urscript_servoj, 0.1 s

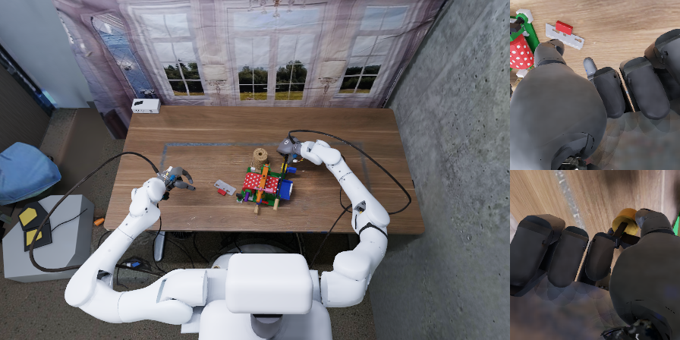R joints -5 -39 -56 -75 -50 26 31, 654 -125 75, 15 -23 -96, -87 -50 -2, 28, tips -65 -142 233, -62 -178 233, -26 -135 139, -12 -143 129, 5 -151 122. L joints 83 71 -23 -132 -6 43 -33, 448 291 181, -18 -41 -89, 82 44 -37, 31, tips -69 148 218, -69 189 219, -32 147 125, -13 153 117, 9 153 118. Camera -107 31 1335, 48 0 -88, 1 -100 1
servoj([-0.0956, -0.6735, -0.9705, -1.3064, -0.8687, 0.4505, 0.5385]) # right
rq_move(179) # right
set_thumb([-0.065, -0.142, 0.233]) # right
set_index([-0.062, -0.178, 0.233]) # right
set_middle([-0.026, -0.135, 0.139]) # right
set_ring([-0.012, -0.143, 0.129]) # right
set_little([0.005, -0.151, 0.122]) # right
servoj([1.4418, 1.2390, -0.3941, -2.3085, -0.1100, 0.7425, -0.5760]) # left
rq_move(170) # left
set_thumb([-0.069, 0.148, 0.218]) # left
set_index([-0.069, 0.189, 0.219]) # left
set_middle([-0.032, 0.147, 0.125]) # left
set_ring([-0.013, 0.153, 0.117]) # left
set_little([0.009, 0.153, 0.118]) # left

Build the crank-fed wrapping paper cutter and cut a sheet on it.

servoj([-0.0990, -0.6657, -0.9786, -1.2890, -0.8820, 0.4503, 0.5198]) # right
rq_move(255) # right
set_ring([-0.012, -0.144, 0.129]) # right
rq_move(173) # left
